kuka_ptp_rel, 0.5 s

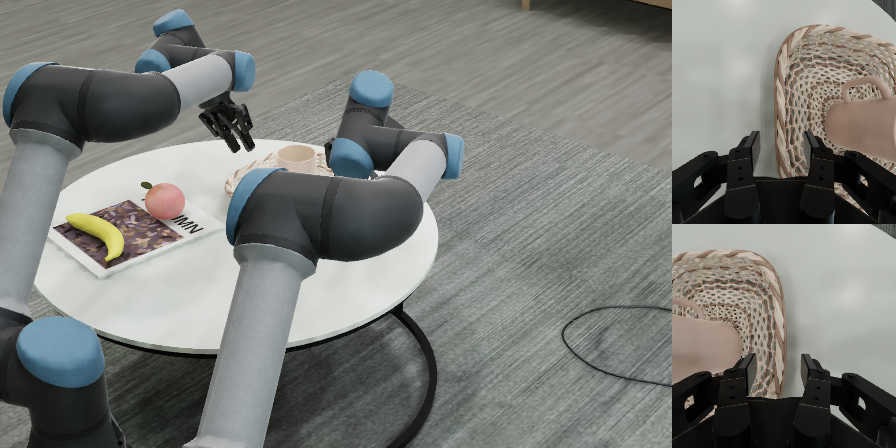R joints -154 -36 48 -124 -76 27, 733 323 97, 23 38 -90, 7 -93 -37, 40. L joints -155 -42 55 -107 -116 22, 729 616 99, 25 -37 -90, -1 -93 37, 40. Camera -728 -910 1120, 65 57 -50, 66 -76 0

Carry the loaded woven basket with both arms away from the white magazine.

R: PTP_REL {A1 0.40, A2 2.75, A3 -2.49, A4 -0.35, A5 -0.16, A6 0.38}
R: GRIP(40.2)
L: PTP_REL {A1 -0.84, A2 0.83, A3 1.94, A4 -3.20, A5 0.07, A6 -0.93}
L: GRIP(40.4)
